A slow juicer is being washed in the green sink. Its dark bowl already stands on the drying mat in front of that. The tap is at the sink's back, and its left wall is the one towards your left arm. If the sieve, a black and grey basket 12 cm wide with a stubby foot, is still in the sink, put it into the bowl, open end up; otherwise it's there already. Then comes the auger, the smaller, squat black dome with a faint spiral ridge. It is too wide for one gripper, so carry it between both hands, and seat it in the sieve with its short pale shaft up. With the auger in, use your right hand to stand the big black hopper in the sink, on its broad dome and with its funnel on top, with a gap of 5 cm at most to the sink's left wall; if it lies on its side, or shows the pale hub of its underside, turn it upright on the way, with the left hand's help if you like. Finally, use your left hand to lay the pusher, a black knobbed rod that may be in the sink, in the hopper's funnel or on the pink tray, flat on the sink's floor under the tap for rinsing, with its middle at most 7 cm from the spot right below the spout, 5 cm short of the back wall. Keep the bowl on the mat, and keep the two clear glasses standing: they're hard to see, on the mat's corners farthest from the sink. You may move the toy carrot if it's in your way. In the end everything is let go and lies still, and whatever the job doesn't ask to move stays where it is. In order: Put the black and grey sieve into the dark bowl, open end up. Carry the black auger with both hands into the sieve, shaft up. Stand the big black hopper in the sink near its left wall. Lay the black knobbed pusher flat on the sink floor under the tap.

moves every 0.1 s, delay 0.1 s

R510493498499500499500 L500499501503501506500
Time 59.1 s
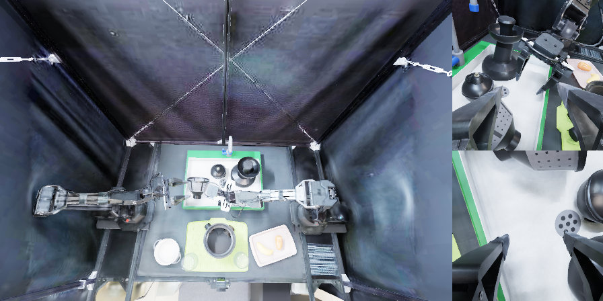C564 R501765317463587531530480593062 L466728309596520521525478406063

R520485495499500498500 L500499502506502512500
R533472492498500498500 L502493504507505519500
R542462491497500499500 L502489506508506524500
R548458489496500499500 L501489507507509527500
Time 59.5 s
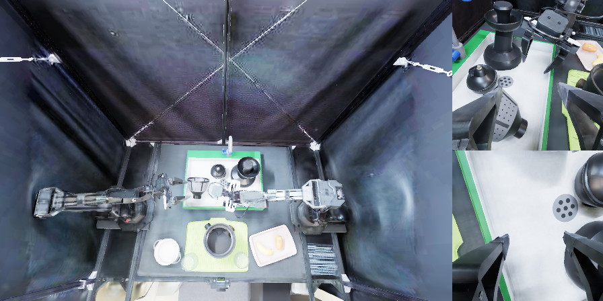C564 R510761315466589529529480594062 L465729309592536518523489403063

R549458489496500500500 L501489507506512527500
R550460489495500501500 L502491507501515526500
R550462489495499502500 L502492506497517525500
R551463490494499503500 L502494508493518523500
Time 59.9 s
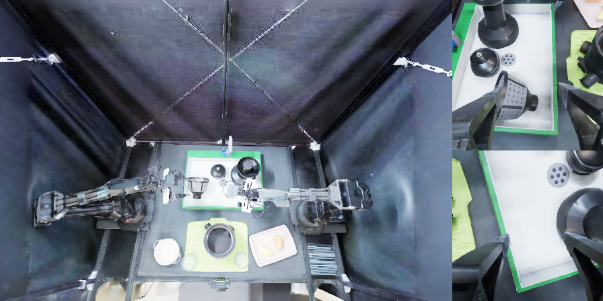C564 R525748312467591525528484595062 L465729310578562509511502401063

R551463491494500504500 L501496508490519521500
R552464492494500506500 L501500511486519519495
R551465492495500507500 L501503513483520517495
R549467492495500509500 L500508516479519514492
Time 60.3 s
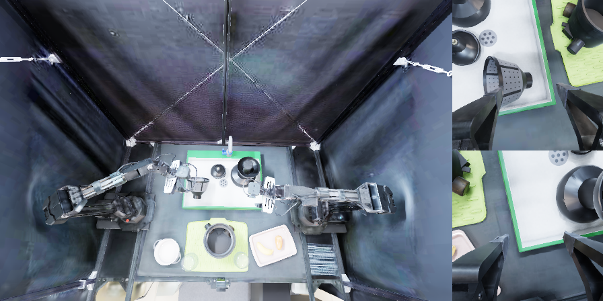C564 R545733307460590517525493597062 L463732313552583482484488402060

R547468493496500510500 L499512519476517512494
R537475495497500508500 L499519523473514509490
R528483496497500506500 L499525527472511507493
R514492498498501503500 L499526529472509504490
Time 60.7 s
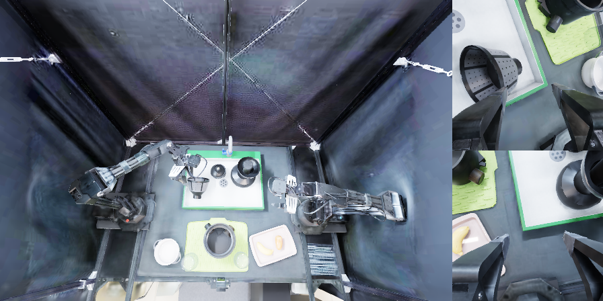C564 R560722305449585513524499597062 L461738319533581452470461413050

R505499500 L498526529472509502493
R500503501 L499518523478507499493
R499503501 L500511518483505497500
R498503501 L502501510491502496500
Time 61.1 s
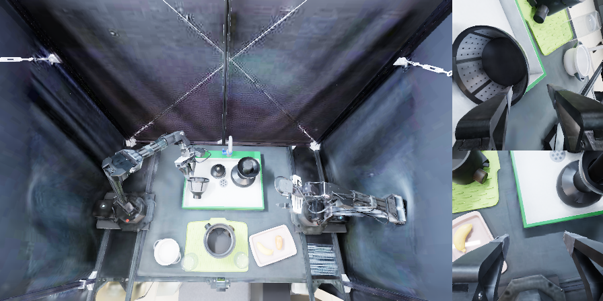C564 R564720304446583512524501597062 L460749330520561423466431436038

R499503501 L502494505497501496500
R499503501 L502491502500500496500
R499502501 L502490502500500496500
L502491502500500496500
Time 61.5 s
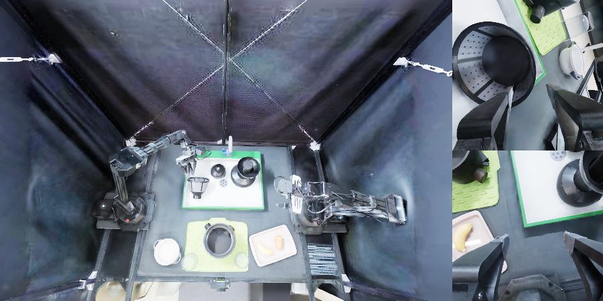C564 R564720304446583512524501597062 L459751331519556419465427441037

L502491502501500496500
L501492502
L501493502
L500494501
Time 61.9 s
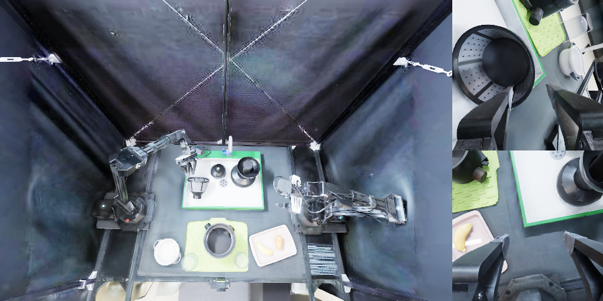C564 R564721304447584512524501597062 L460750331521555419463428441037

L501496500
L500497500
hold
hold
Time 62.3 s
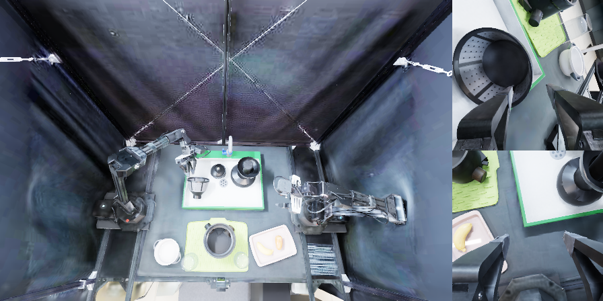C564 R564721304447584512524501597062 L460749332522556420462429441037

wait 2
L503504491
L505508483499500501500
L506512477
L506514475
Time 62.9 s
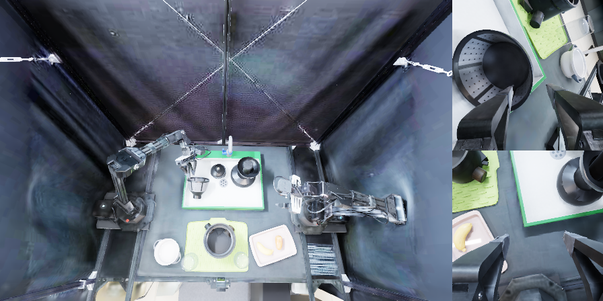C564 R564721304447584512524501597062 L461750330523556420462429440037

L505513479
L503511482
L501507488
L500504492
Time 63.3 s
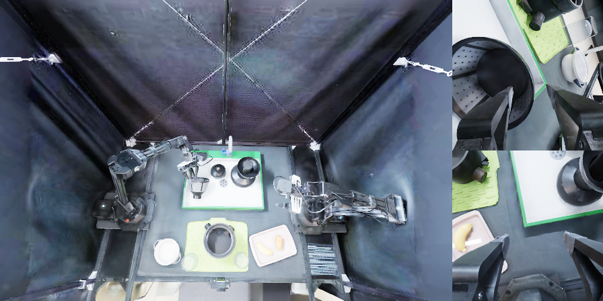C564 R564721304447584512524501597062 L463753324522556420462429440037

L499503494
L499502494
L500501496
L500501498
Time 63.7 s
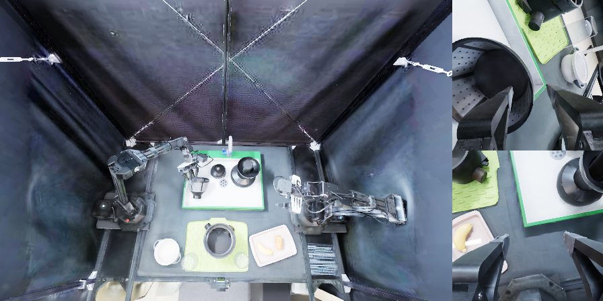C564 R564721304447584512524501597062 L463754323522555420462429441037

hold
hold
L500501500501500500463
L500501500500500500463
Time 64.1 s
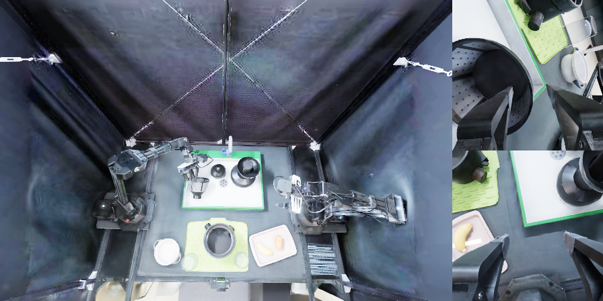C564 R564721304447584512524501597062 L463754322521555420462429441030

L500500500500501500478
hold
hold
hold
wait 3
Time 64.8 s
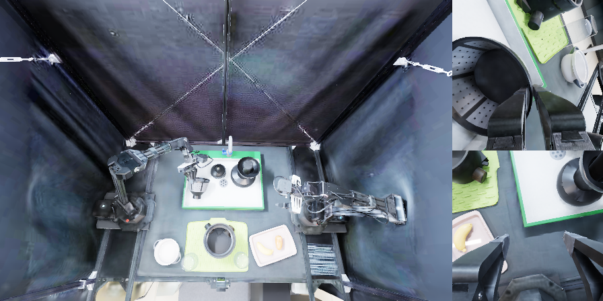C564 R564721304447584512524501597062 L463754322521556420462429441003

hold
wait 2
L500488500
L500474500
L501458499
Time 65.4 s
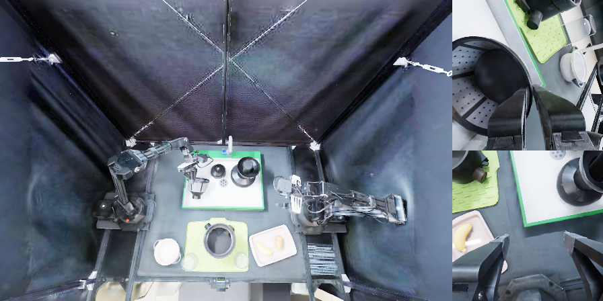C564 R564721304447584512524501597062 L463753322520555419463428442003

L502447498502500498499
L503447484509504496499
L504450471514509494499
L507458457520514492499
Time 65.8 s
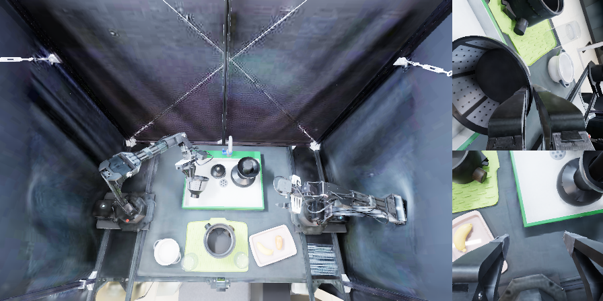C564 R564721304447584512524501597062 L463738319518559421460431439002

L508465450523517490499
L511471450524518487499
L513474452524518486499
L516476454523517484499
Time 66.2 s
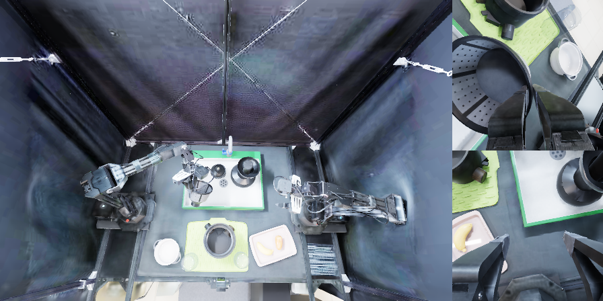C564 R564721304447584512524501597062 L464729304510574434442451435002

L520476455522517482499
L524476454521517480499
L526476454520517480499
L528480450519517479499
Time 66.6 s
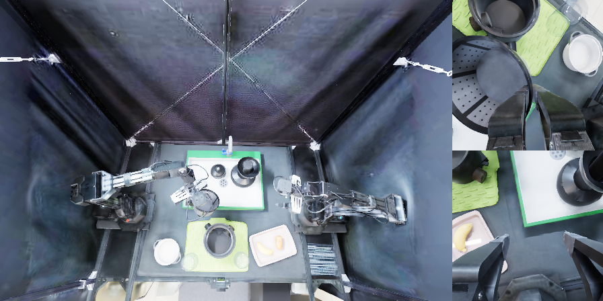C564 R564721304447584512524501597062 L470723285512589456419484444002

L529483448518517479499
L526497447515517482499
L523510448514516486499
L517529456512513493499
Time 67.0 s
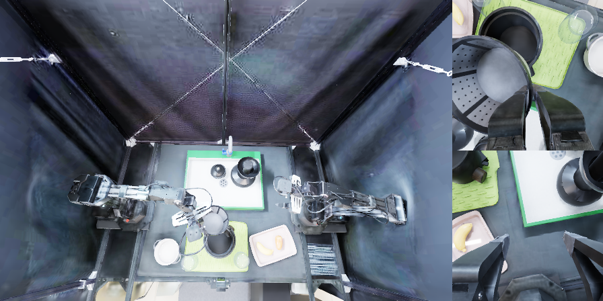C564 R564721304447584512524501597062 L477722266522593471407511465002

L512539463511511497499
L508537475509508499499
L505531483507506500499
L504517492504502499499
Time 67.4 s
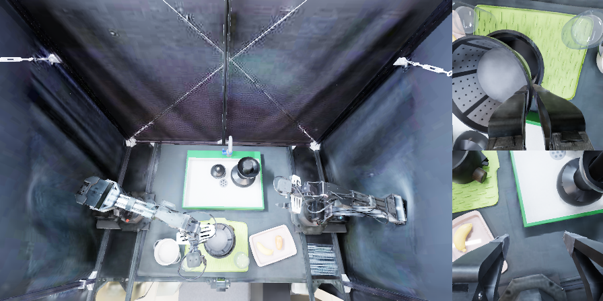C564 R564721304447584512524501597062 L480734254521596479403517482002

L504508499
L504503502
L503502502
L503502502
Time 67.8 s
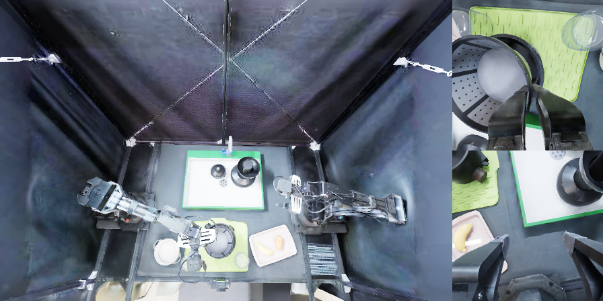C564 R564721304447584512524501597062 L481737252521596481403518485002

L503501502
L502501501
L501501502
hold
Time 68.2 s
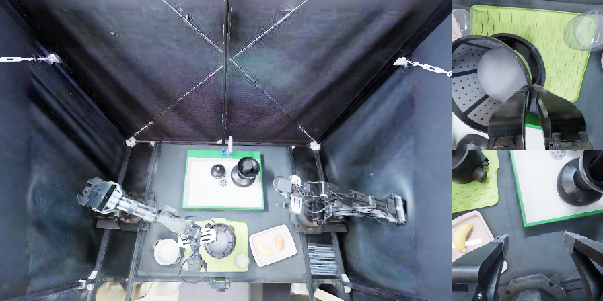C564 R564721304447584512524501597062 L481737252521596481403519484002

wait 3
L501515503499500498499
L501529505498500495499
L502533506497500493499
L501530506498500492499
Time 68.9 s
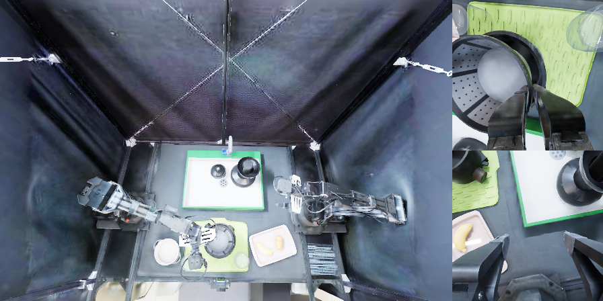C564 R564721304447584512524501597062 L482745253524595481404521483002

L501519504499500493499
L501511502499501495499
L501506500499501497499
L500506500
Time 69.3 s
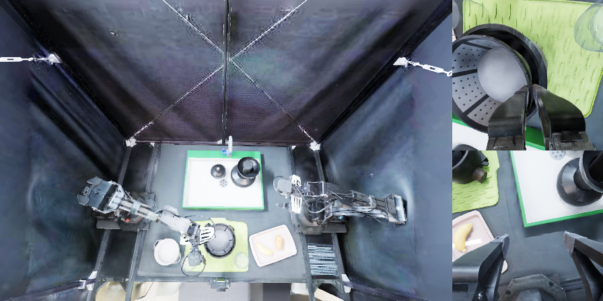C564 R564721304447584512524501597062 L482754254529593480405526482002

L500503500
hold
hold
hold
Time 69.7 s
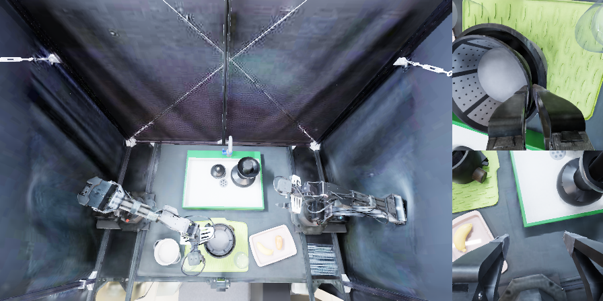C564 R564721304447584512524501597062 L482755254530593479405527482002

hold
L501499500500500499519
L500499500500500500519
L500499500500500500513
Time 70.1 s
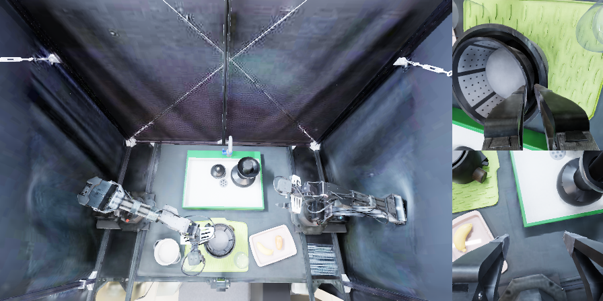C564 R564721304447584512524501597062 L482755254531593479405527482013

hold
hold
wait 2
R490507503501503497500 L496487503
R479514505501506494500 L492477506
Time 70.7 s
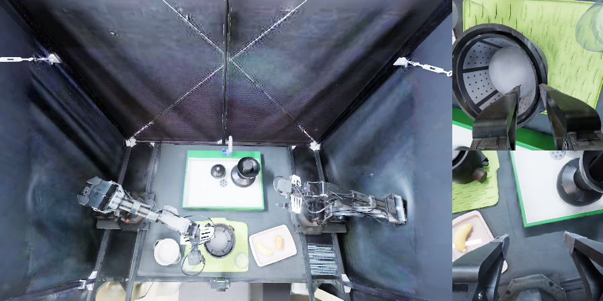C564 R563721305448584513526501597062 L482755255530593479405527482020

R464524507503511491500 L490471517499499500500
R455530508505514491500 L490469526499497500500
R450533510508515493500 L490480542498492502500
R449533511510515496500 L491491552497490504500
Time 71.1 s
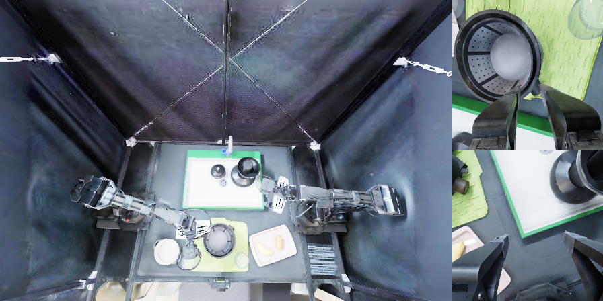C564 R551730307460589523542495591062 L478746262530593479405526480020

R449532513511515500500 L490502560496488505500
R448531514511515503500 L489505561495486506500
R449530517511515506500 L489507561494485505500
R450530519510515508500 L488507560494485505500
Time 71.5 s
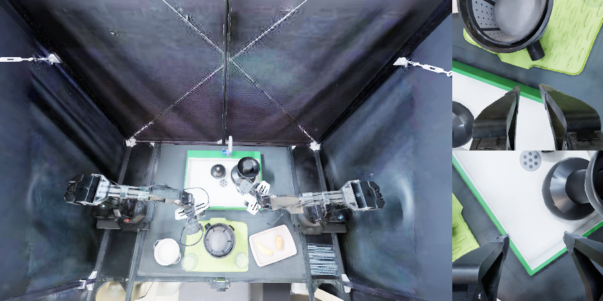C564 R534744311470586540561485578062 L475745282529594480409521465020

R452530524509514510494 L490509560493485504500
R454528527508513512494 L491510559492485504500
R457528532507514513492 L494514559492485504500
R460526539505515514495 L497517559492486505500
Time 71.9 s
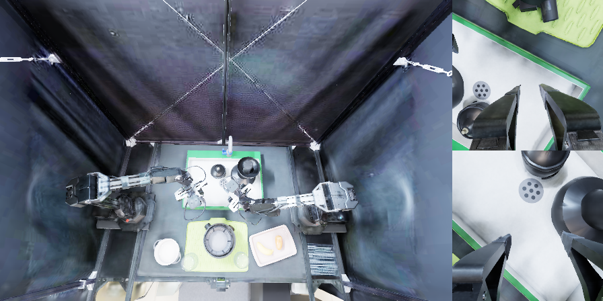C564 R517758318470579554577487562056 L472746304530593478416515448020

R463525541504513514492 L503518558492487504507
R465523542503512514494 L506520558492488503507
R472516533502509512494 L510524557492489503508
R478509527502507510500 L513526556493490502505
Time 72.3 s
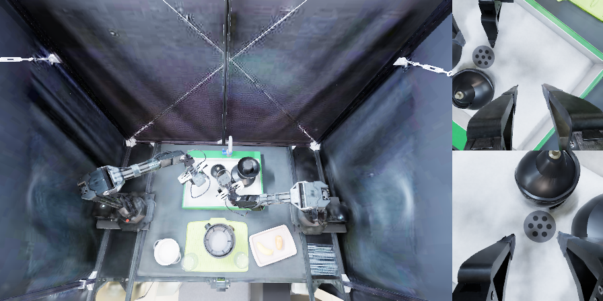C564 R505771331469573561588498547047 L473752325530592475425506434027

R487499515502503507500 L516530553494492502508
R493492508502501504500 L518532551495493502506
R497489503502500503500 L519532549496494501509
R497487502 L519530547497495500506
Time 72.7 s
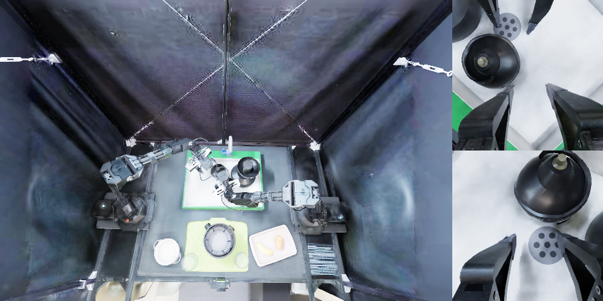C564 R501776335468571562590502543045 L477761342530592473432501427036

R498488502 L515524538498497500506
R499489502 L512518529498498499500
R499489501 L508510515
R499490501 L505504505
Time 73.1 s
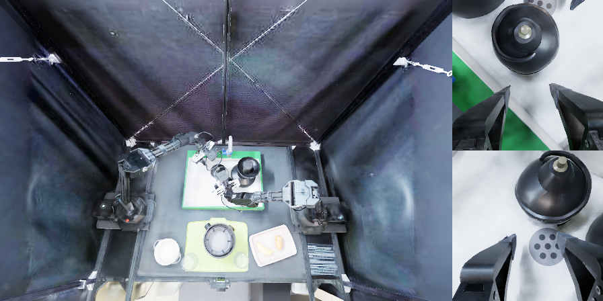C564 R500775336467570563590503544045 L482770358531591472436499423044

R499492501 L503501500
R500496500 L503500499
L502500500
L502500500
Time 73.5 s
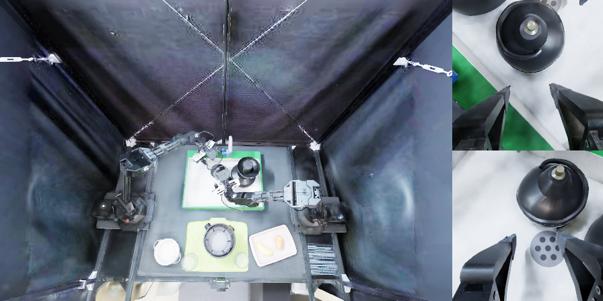C564 R500773336466570563590504543045 L483771358531591472436499423044

hold
hold
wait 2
R506503507 L502507495
R511506514500499499500 L504515491499500501500
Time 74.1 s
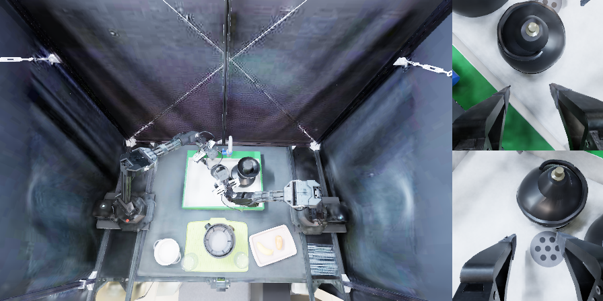C564 R500773336466569564590504543045 L483771359532590472436499423044

R513510516 L505520488
R511513515 L504522487
R507515508 L502520489
R504517504 L501518492
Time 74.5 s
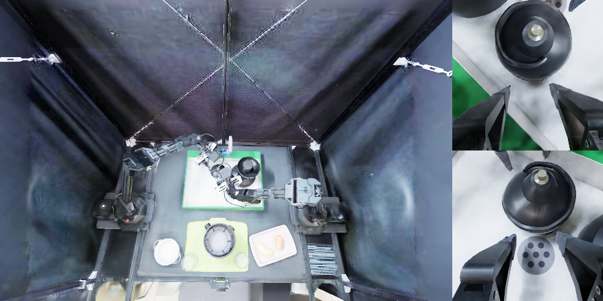C564 R503775340465569563590505544045 L485776357532590472436499423044

R504516503 L500513493
R504512503 L499508493
R502509506 L500506494
R501509509 L502506491
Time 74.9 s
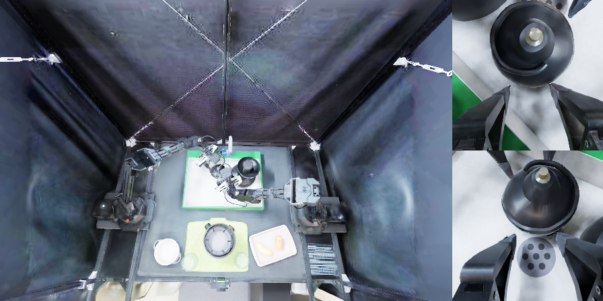C564 R503776341465569563589505544045 L486778356532590471436499424044

R501508511501501498500 L505504487498501501500
R500505511 L508503482497501500500
R500504511 L508503483497501500500
R500504510 L507503484
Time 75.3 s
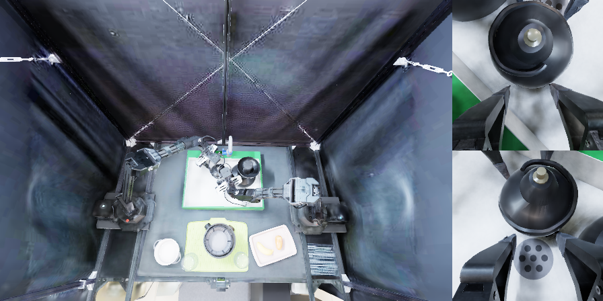C564 R503777342466569564590504544045 L486778356532590471435499424044

R499504509 L508503483497501500500
R499504509 L508503484
R499504509 L508503484
R499504509 L507503484
R499504509 L508502484
R500504509 L508503484
R500505509 L508502484
R500504509 L507503484
R499504509 L508502484
R499504509 L507503484
R499504509 L507503484
R500507509 L507506485
R501511509 L506509487
R501510509 L507509487
R501510509 L506509487
R501510507 L507508487
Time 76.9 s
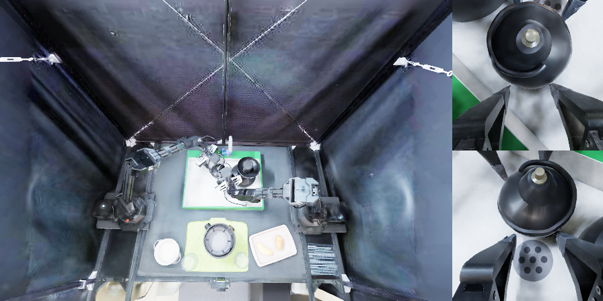C564 R503777342466568564590504543045 L486778356532590471435499424045

R501510508 L507508487
R501510508 L507508487
R501510507 L507508487
R502510508 L507508487
R502510508 L507508487
R501510507 L507508487
R501510507 L507509486
R501510507 L507508487
R502510508 L507508487
R501510507 L507508487
R499504503501498499500 L506503486498499499500
R497498499501496500500 L506497484498497498500
R495497496501493500500 L502498478498494498500
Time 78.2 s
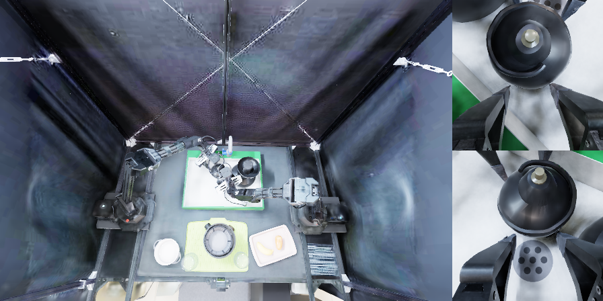C564 R503777342466568565590504543045 L486778356533590470435499424045

R492498493500490501500 L499497474498491499500
R489497488500486500500 L496495469498489499500
R488496485500484500500 L494494465498487499500
R486495482501482500500 L493492461499486499500
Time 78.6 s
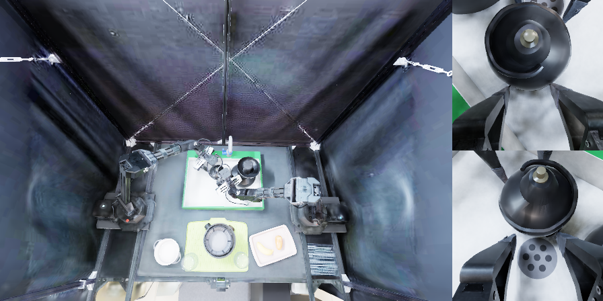C564 R502777340459568560585504553045 L483779351537589474446498416045

R486493481501481501500 L492491460499485499500
R487485474501481501500 L496483454499485498500
R489477468501483501500 L500475448499486498500
R492472464501484501500 L503470445500488498500
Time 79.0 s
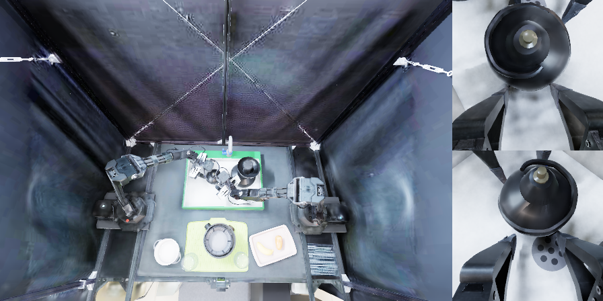C564 R499775334448568551573504568045 L479777341541589481465497406045

R494471461501484501500 L505469444500490498500
R495469460501487502500 L507469445500494498500
R495468460500490502500 L508468447501497497500
R496469459500491501500 L509468447501499497500
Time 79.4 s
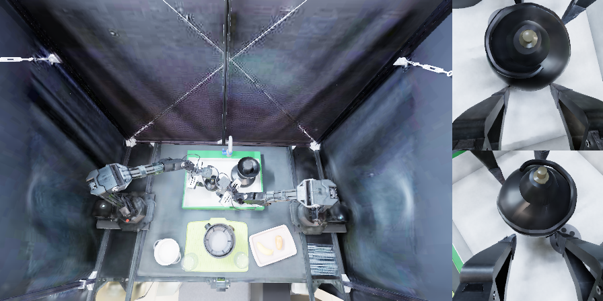C564 R499768325442568544563504578045 L478769329543589487479495402045

R497468460500492502500 L510468448501499497500
R497468460500493502500 L510468448501499497500
R497467461501493502500 L510468449501500497500
R497467462501492502500 L510468450502500497500
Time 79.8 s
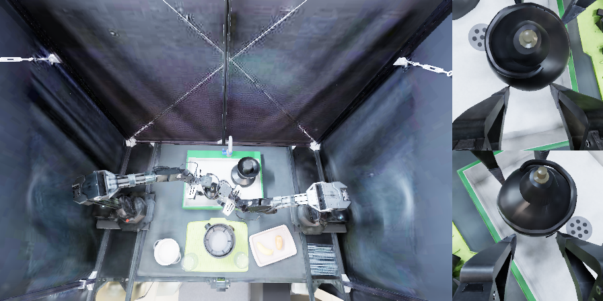C564 R501757311438568539556504582045 L479758313544589490487495401045

R497466463500493502500 L510468452502500497500
R498468465500494502500 L510468455503499497500
R498469465500494502500 L511468457503499497500
R498471464500494502500 L511470456503499497500
